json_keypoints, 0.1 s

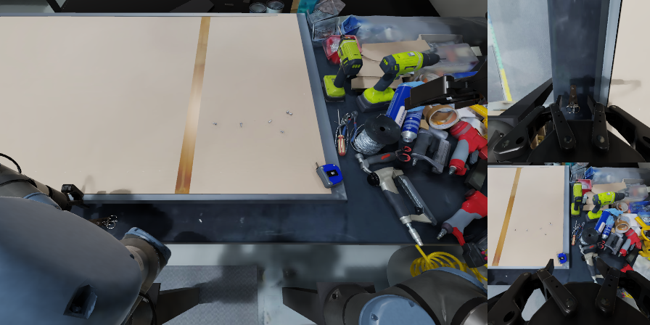R 375 -361 378, 45 1 -89, 2 -100 0, 87. L 256 474 19, 0 -1 -100, 100 0 0, 58. Camera 88 -11 692, 46 -1 -89, 0 -100 1
{"right": {"points": [320.3, -361.2, 485.0, 373.5, -306.9, 377.7, 375.8, -414.2, 378.3]}, "left": {"points": [256.6, 474.8, 139.3, 294.9, 474.0, 19.1, 217.3, 473.9, 19.5]}}

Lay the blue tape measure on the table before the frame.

{"left": {"points": [255.8, 473.4, 150.4, 296.1, 474.0, 30.5, 216.1, 474.0, 30.3]}}
